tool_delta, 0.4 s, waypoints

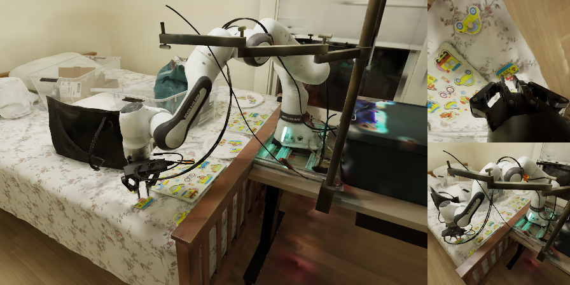R -261 672 806, -2 100 0, -91 -2 -41, 28. Camera 718, 0 49 87, 100 0 0

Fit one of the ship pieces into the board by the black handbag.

R501504520498500501499
